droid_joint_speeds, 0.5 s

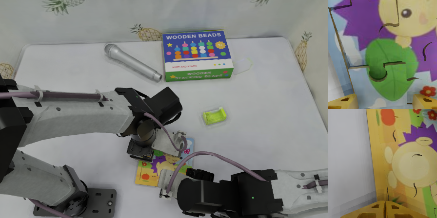R joints 91 48 8 -17 17 5, 46 -30 18, 29 53 -80, 96 -22 20, 0. L joints -51 85 39 -39 -4 51, 159 58 20, 12 -2 -99, -97 19 -12, 46. Camera -77 -8 635, 50 3 -87, 4 -100 -2

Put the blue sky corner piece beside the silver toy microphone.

[0.00, 0.00, 0.00, 0.00, 0.00, 0.00, 1.00, 0.00, 0.00, -0.01, 0.02, -0.01, 0.00, 0.61]
